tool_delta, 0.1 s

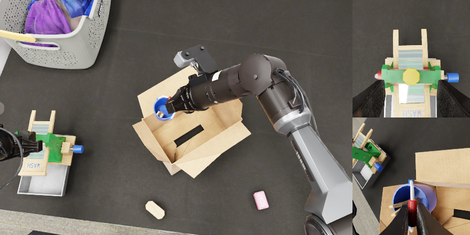R -5 609 272, -66 75 9, 66 51 55, 7. L -344 645 207, 3 87 49, 100 -1 -5, 51. Camera 854, 0 93 36, 100 0 0

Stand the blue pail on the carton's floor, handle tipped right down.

R509495491501504498493 L500500500500500500501
